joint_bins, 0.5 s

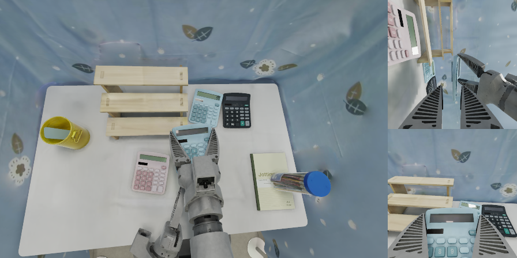R joints -68 -3 -30 -135 13 -52 -39, 515 -45 182, 87 2 -49, 2 -100 0, 116. L joints 93 -5 14 -91 -68 0 -47, 357 -12 126, 92 -36 12, -14 -2 99, 42. Camera 393 -4 663, 27 -9 -96, -7 -99 8

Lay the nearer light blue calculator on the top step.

128 128 128 128 128 128 128 226 119 131 136 140 125 118 121 90
